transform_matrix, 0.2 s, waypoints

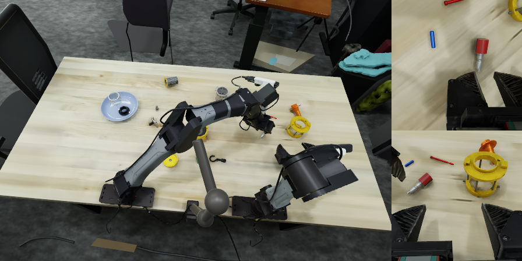R 254 -390 60, 93 17 -34, 18 -98 -1, 92. L 322 -267 61, 13 -47 -87, -54 -77 34, 31. Camera -170 -8 846, 50 3 -87, 9 -100 2
right matrix: 0.334 0.178 0.926 0.254 0.055 -0.984 0.169 -0.390 0.941 -0.006 -0.338 0.060; gripper: 0.092
left matrix: 0.833 -0.537 0.132 0.322 -0.423 -0.773 -0.473 -0.267 0.356 0.338 -0.871 0.061; gripper: 0.031

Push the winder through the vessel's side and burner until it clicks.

right matrix: 0.334 0.178 0.926 0.254 0.054 -0.984 0.169 -0.390 0.941 -0.006 -0.338 0.060; gripper: 0.093
left matrix: 0.835 -0.539 0.113 0.318 -0.434 -0.770 -0.468 -0.264 0.339 0.342 -0.876 0.055; gripper: 0.030
